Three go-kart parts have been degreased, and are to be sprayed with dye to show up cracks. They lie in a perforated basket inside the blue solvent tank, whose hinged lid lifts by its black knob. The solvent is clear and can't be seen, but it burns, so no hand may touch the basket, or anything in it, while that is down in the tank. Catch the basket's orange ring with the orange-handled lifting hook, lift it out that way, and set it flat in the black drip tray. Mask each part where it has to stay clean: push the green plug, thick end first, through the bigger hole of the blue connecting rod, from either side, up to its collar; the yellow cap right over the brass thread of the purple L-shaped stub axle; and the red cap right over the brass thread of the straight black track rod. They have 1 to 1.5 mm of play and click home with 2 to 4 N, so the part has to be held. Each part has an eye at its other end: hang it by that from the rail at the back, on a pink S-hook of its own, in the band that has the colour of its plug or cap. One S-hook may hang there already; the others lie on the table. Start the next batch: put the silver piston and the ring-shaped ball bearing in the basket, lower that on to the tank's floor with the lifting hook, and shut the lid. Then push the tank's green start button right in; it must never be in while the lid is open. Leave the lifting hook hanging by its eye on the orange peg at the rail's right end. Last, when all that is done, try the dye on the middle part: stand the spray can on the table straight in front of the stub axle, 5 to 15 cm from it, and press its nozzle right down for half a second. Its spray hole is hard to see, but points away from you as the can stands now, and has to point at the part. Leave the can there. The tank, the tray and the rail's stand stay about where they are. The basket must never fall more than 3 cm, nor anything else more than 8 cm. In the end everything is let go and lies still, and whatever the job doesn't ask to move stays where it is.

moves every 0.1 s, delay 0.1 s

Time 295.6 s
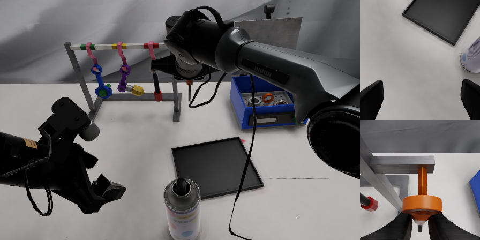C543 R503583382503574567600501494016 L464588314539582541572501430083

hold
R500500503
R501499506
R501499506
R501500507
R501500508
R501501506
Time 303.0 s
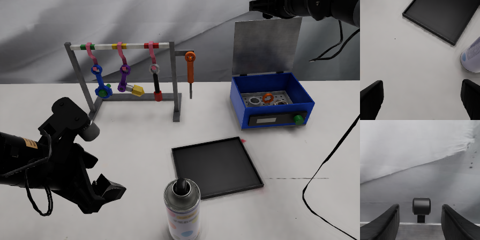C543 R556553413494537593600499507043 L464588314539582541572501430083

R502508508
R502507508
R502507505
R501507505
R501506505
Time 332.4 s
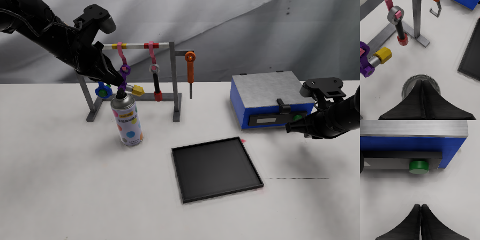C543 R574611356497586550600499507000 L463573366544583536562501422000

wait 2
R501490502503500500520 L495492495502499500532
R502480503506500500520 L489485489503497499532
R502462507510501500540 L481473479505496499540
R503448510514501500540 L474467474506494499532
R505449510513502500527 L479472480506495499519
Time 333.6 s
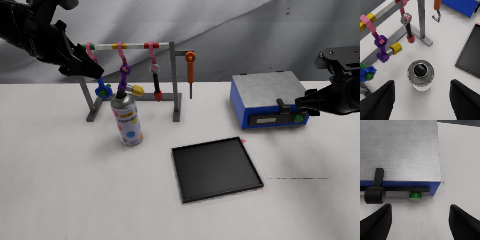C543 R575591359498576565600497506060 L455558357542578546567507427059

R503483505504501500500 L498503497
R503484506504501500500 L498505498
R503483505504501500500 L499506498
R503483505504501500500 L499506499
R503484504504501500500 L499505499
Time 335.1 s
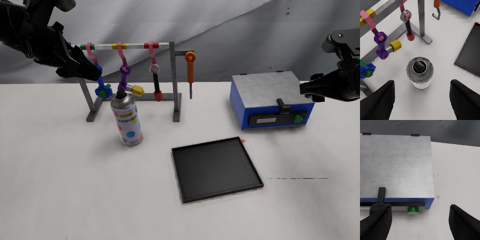C543 R575583362499570571600496505060 L454558356542579546568507427059

hold
hold
hold
hold
hold
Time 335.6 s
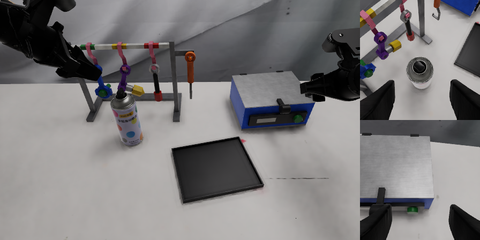C543 R575583362499571571600496505060 L454558356542579546568507427059

hold
hold
hold
hold
hold
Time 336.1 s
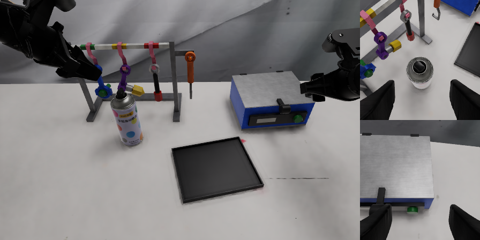C543 R575583362499571571600496505060 L454558356542579546568507427059

hold
hold
hold
hold
hold
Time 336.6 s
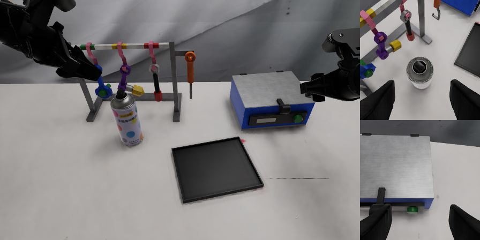C543 R575583362499571571600496505060 L454558356542579546568507427059

done
